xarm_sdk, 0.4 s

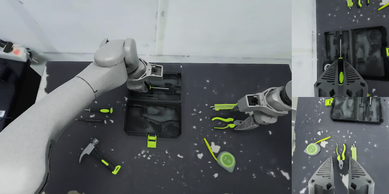R 525 -292 81, 0 16 -99, 100 1 0, 64. L 669 69 73, 15 -18 -97, -98 8 -17, 18. Camera 330 56 808, 37 1 -93, 1 -100 -1
right.set_servo_cartesian([525.1, -291.6, 81.1, -180.0, -9.5, 90.8])
right.set_gripper_position(456)
left.set_servo_cartesian([668.9, 69.4, 72.9, -170.0, -9.5, -96.5])
left.set_gripper_position(131)

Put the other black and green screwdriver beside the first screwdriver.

right.set_servo_cartesian([525.3, -291.8, 81.2, -180.0, -9.4, 90.8])
right.set_gripper_position(460)
left.set_servo_cartesian([660.7, 127.9, 93.7, -169.9, -9.5, -96.5])
left.set_gripper_position(88)
